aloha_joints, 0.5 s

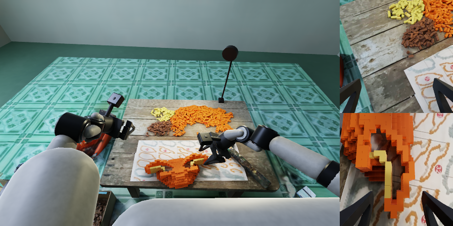R joints -6 47 -32 -111 -13 10 -66, 411 -70 39, -11 60 -79, 98 18 1, 59. L joints 18 44 15 -139 24 62 -26, 491 245 145, 60 -32 -73, -47 -88 0, 89. Torso joints 240. Base. Camera 66 58 641, 70 1 -71, 0 -100 -1
[0.313, 0.776, 0.263, -2.422, 0.421, 1.078, -0.459, 0.99, -0.104, 0.828, -0.567, -1.939, -0.232, 0.167, -1.143, 0.66, 0.240, 0.000, 0.000, 0.000]

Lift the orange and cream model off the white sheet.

[0.313, 0.776, 0.263, -2.422, 0.421, 1.078, -0.459, 0.99, -0.096, 0.804, -0.568, -1.894, -0.247, 0.141, -1.138, 0.19, 0.240, 0.000, 0.000, 0.000]
